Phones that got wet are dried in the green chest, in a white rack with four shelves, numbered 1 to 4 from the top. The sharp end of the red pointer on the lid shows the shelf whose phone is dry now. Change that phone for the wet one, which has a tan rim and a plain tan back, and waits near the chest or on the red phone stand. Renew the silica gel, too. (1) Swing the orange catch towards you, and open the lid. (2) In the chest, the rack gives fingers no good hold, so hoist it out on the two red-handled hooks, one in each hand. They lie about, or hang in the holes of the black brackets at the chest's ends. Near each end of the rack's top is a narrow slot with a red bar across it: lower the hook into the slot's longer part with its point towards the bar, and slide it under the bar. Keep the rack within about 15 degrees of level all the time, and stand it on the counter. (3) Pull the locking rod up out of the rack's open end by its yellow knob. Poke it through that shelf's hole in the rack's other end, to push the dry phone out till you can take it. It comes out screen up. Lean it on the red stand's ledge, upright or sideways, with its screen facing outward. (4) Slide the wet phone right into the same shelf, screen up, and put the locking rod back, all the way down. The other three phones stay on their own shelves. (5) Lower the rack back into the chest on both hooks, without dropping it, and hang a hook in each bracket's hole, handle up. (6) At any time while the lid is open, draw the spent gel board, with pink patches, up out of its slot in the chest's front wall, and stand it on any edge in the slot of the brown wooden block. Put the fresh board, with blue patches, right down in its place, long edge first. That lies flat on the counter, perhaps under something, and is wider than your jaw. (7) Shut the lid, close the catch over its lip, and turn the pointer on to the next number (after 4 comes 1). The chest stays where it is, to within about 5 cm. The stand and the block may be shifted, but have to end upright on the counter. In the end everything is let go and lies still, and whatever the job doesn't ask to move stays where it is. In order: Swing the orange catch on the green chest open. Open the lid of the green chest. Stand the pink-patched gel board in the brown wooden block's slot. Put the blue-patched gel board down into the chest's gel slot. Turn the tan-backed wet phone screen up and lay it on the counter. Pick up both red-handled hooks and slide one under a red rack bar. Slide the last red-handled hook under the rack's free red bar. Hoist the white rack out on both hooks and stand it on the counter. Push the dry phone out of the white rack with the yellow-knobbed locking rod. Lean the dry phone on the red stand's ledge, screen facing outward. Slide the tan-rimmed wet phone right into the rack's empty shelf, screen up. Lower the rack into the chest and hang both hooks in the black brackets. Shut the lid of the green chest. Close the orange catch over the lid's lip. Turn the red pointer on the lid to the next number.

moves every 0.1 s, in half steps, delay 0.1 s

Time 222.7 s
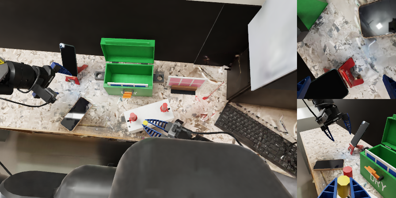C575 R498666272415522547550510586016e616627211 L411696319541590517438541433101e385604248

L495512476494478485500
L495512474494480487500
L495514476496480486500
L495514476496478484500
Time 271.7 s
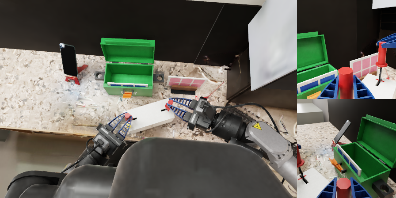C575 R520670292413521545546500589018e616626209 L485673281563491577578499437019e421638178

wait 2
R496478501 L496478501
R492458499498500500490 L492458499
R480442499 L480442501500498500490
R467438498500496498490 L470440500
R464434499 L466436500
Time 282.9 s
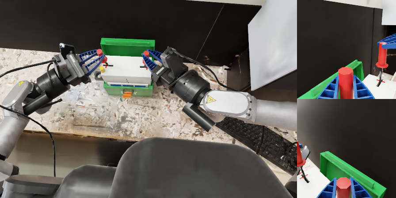C575 R499650330433523570572500569018e606608258 L462654332585490552552499415019e395635236

R503520504 L500520500
R503520504 L500520500
R503524504 L500524500
R504532503 L502530500
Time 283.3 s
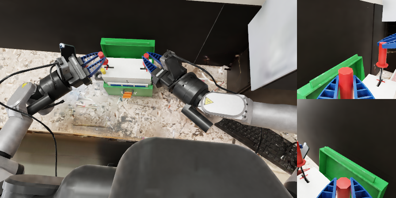C575 R499655330433523570572500569018e605612257 L462659332585490552552499415019e397637237

R504522503 L502518500
R503520504 L500518500500498502490
R503520504 L500522500
R502526502e496530484 L500526498
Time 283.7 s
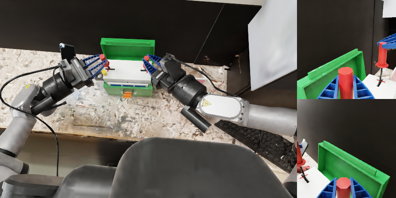C575 R499660330433523570572500569018e604616256 L462663332584490553553500415019e399639237

R503522504e496528484 L500522498
R504520503 L500520500
R504518503 L500518500
R504518503 L500516500
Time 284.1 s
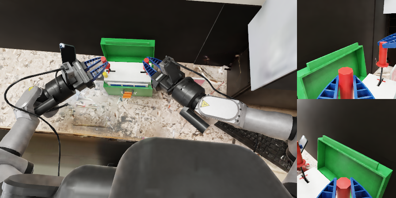C575 R499664330433523570572500569018e603621254 L462668332584490553553500415019e401641238

R503514504 L500514500
R503514504502500502490 L500514500
R502512502 L500512498
R504512501e498506498 L502510498
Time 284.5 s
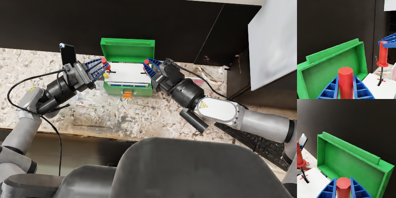C575 R499667330432522570572500569018e603624252 L462670332584491553553500415019e403642239

R502508502 L502510498
R500510502 L502508500
R500508502 L500508500
R502510502 L502508498
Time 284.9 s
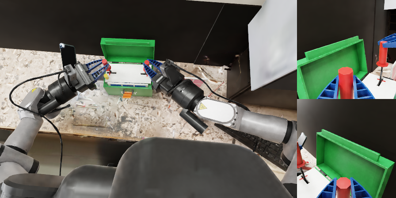C575 R499668330432521570572501569018e602625252 L462672332584491553553500415019e404643240

R502508502 L502508498
R502508502 L502508498
R500508502 L500506500
R500504502 L500504500
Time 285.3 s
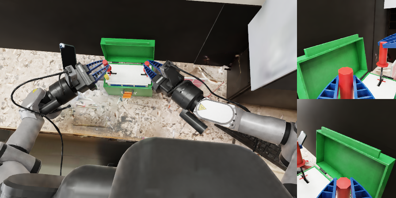C575 R499670330432522570572500569018e602626251 L462674332584491553553500415019e405643241

R500504502 L500504498
R500506502 L502506498
R502508502 L502508498
R502508502 L502510498
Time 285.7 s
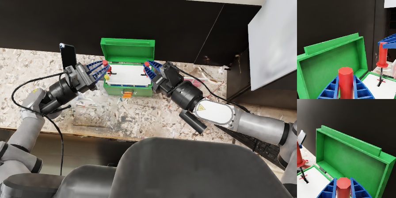C575 R499671331432521570572500569018e601627251 L462674332584490553553500415019e406644241

R502510500 L502512498
R502510500 L500510498
R502510500 L500510498
R502510500 L500508498
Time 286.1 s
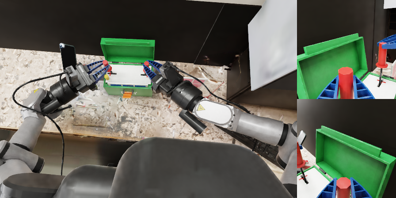C575 R499671331432521570572500569018e601628250 L463675332584489553553500415019e406644242

R504508499 L500508498
R504508499 L500508498
R504508499 L500508498
R504508499 L500508498
R504508499 L500508498
R504508499 L500506498
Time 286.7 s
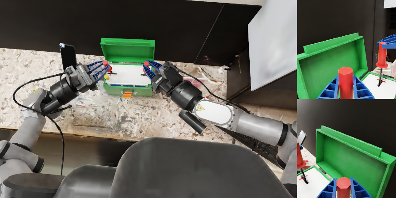C575 R499671331432521570572500569018e601628250 L463675332584490553553500415019e406644242

R504508499 L500504498
R504506499
R502504500
hold
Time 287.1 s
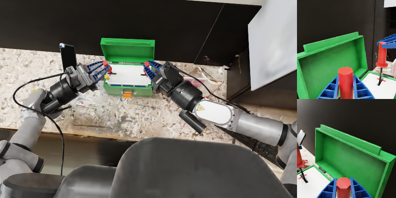C575 R499672331432521571572500569018e601628250 L463675332584490553553500415019e407644242

hold
R501506496 L500504500
R501510496502500500490 L500506500
R501512494 L500506500
R499508496
R498504498
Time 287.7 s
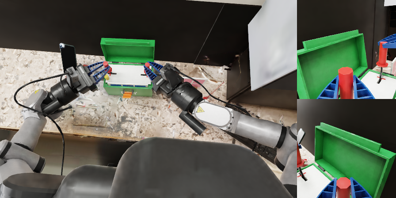C575 R500673330433520571572499569018e601630249 L462677332584490553553499415019e407645242

R494502499 L504498501
R492500497 L508498501
R490500497 L508498501
R490500497 L508500499
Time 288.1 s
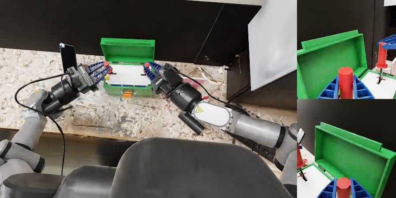C575 R499673331433520571573499569018e600630249 L463677332584490553553500415019e407645242

R490500497 L508500499
R494502499 L506500499
R494502499 L504500499
R492502499 L506502499
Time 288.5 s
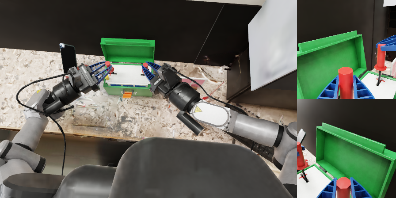C575 R498673331433520571572500569018e599630250 L465676332584490553553500415019e407645242

R490500497 L508502499
R490500497 L508500497
R490500497 L506500499
R492500497 L504500499
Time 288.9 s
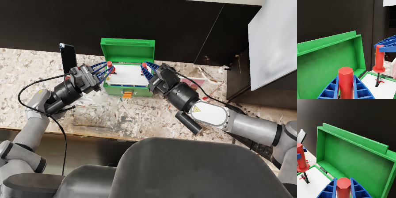C575 R497673331433520571573499569018e598630250 L466677332584490553553500415019e408645242

R496500499
R498498498 L500496500
hold
R498498498
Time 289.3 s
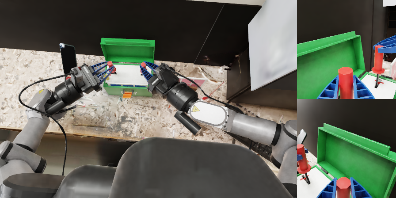C575 R496673331433520571572500569018e598630251 L467676332584490553553500415019e408645241

hold
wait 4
R500480500 L500480500
R500458500 L500460500
R514446498502506502490 L488448500502494500490
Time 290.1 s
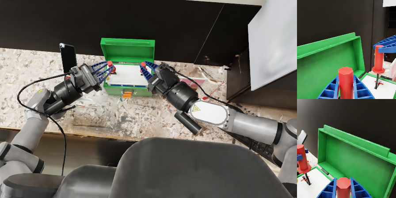C575 R496671330433521571573500569018e599628252 L467674332584491553553499415019e406644240

R532450496502514502490 L478452501500486502490
R535474493500514500490 L476474499500486500490
R529492494500512500490 L477490497500488500490
R528502496500512500490 L478502501500488500490
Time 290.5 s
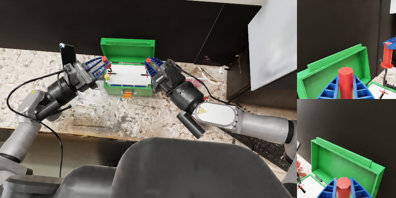C575 R502663330439520577578500562018e603623252 L463667332580491559560500420019e401642233

R530506496500512500490 L480500501500488500490
R530504496500512500490 L480500503500488498490
R530504496500512500490 L482498500502488498490
R518502496500508500490 L488500502500492500490
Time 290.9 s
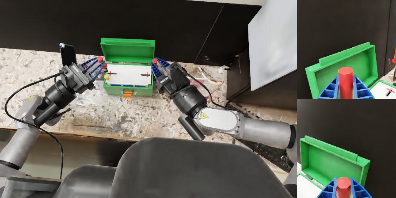C575 R508663330446519582583499555018e604624250 L459667333575491566566500425019e400642228

R514510498500506500490 L488500500500492500490
R514520498498506500490 L482500500500488500490
R518526498498506500490e499524476 L480502501500486498490
R516522498500506502490e497526476 L482500500500488498490
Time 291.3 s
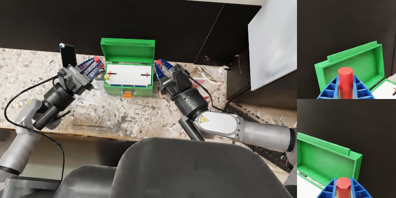C575 R511666329450520584586499551018e605626248 L455667333570491571571500430019e401643225

R514522500500508502490 L484498502500490498490
R512520500500506500490 L484498502500492500490
R510518499498504500490 L486500502502492500490
R508512499 L492500501e511508489
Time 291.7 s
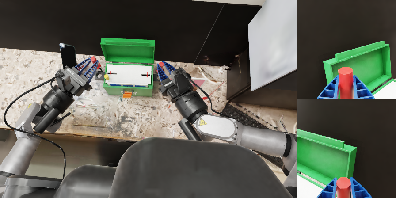C575 R514669329453519586588499548018e604629244 L452667333565491576576500435019e401644221

R502506500 L494506499500496498490
R502502500 L494510501
L494512501500496500490
L496510501
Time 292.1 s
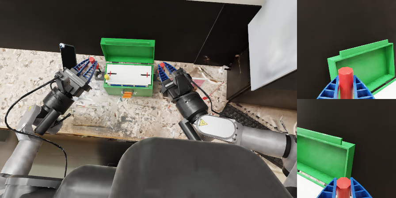C575 R514670329454520586588499547018e604630244 L451668333563491577578500437019e403645220

L496510501500496500490
L494510501
L496508501
L496508501500498500490
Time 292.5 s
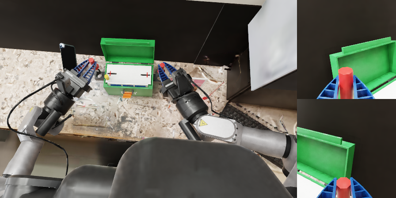C575 R514671329454520586588500547018e604630244 L450670333561491579579500439019e404646219

L498506500
L498504500502496500490
L498506502
L498508500
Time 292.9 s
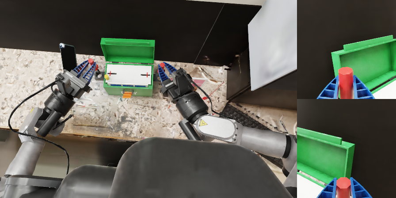C575 R514670329454520586588500547018e604630244 L449672333560491580580500440019e405647219

L496506501
L498504502500498500490
L498504502
L498506500
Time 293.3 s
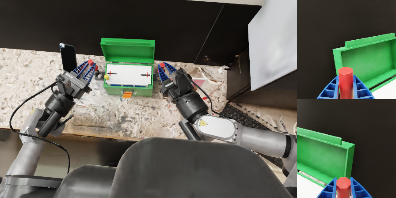C575 R514670329454520586588500547018e604630244 L448673333559491580581500441019e406647219

L498506500500496500490
hold
hold
hold
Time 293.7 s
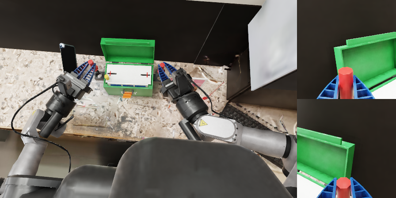C575 R514670329454520586588500547018e604630244 L448674333557491581582500442019e407648219

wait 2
R500508500 L500508500
R500516500 L500516500502502500490
R500520500 L500516500
R498518498 L502514502
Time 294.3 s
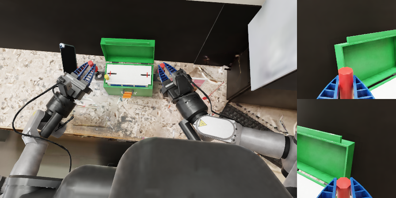C575 R514672329454520587588500547018e604631243 L447676333557491581582500442019e408649219

R498516498 L502512502
R500516498 L502512502
R500522500 L502518502
R500526500 L502524500
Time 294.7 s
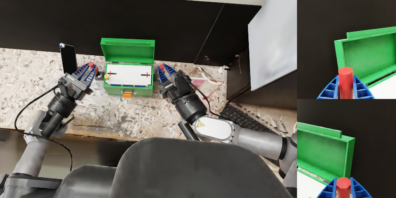C575 R514675329454519587588500547018e603632243 L447679333558490581582500442019e409650221

R500526498 L502524500
R500524498 L502520502
R500522498e490518487 L502518502
R500520498e490516487 L502516502
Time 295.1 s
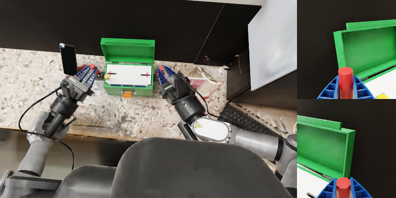C575 R514679329454519586588500547018e601634241 L447683333558490581582500442018e411651223

R502518500 L502516502
R500516500 L502514502
R500514500 L502512502
R500512500 L504510501
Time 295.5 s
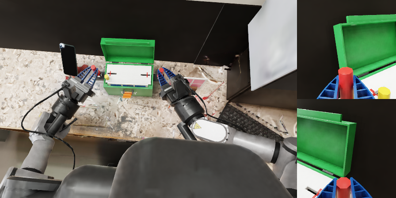C575 R514683329454520586588500547018e600637240 L447686333558490581582500442018e413652225

R500510500 L504508501
R500510500 L502506500
R498510500 L502506500
R500510500 L502506502
